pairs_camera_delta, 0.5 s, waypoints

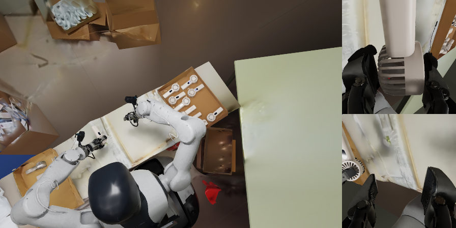R -272 33 1292, -61 26 75, 77 -4 63, 59. L -439 169 1295, 47 -33 82, 53 -64 -56, 53. Camera 1490, -1 -21 -98

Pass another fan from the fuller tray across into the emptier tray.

R: position x=+183 y=-17 z=+30 rotation rx=-2.9 ry=+20.6 rz=+22.3 grip=-6 | L: position x=-134 y=+106 z=-6 rotation rx=-16.8 ry=-10.5 rz=-28.0 grip=-41
